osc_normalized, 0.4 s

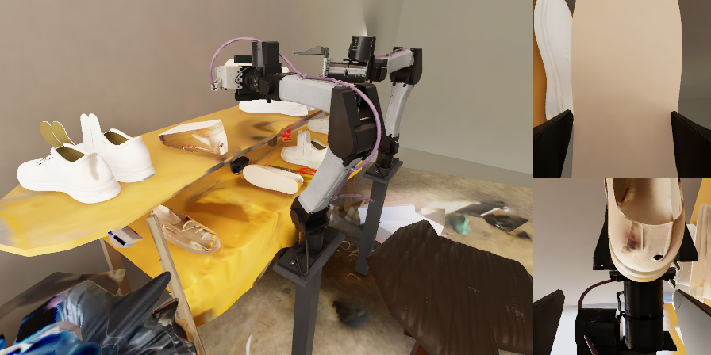R 210 68 481, 96 29 1, -3 13 -99, 87. L 335 116 456, 85 -53 -6, 2 -9 100, 74. Camera -270 870 615, 53 -71 -47, -80 -60 0

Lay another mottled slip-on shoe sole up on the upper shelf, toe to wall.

[-0.104, -0.078, -0.516, -0.573, -0.082, 0.101, -1.00, 0.127, 0.059, -0.065, 0.404, 0.077, 0.048, 0.26]
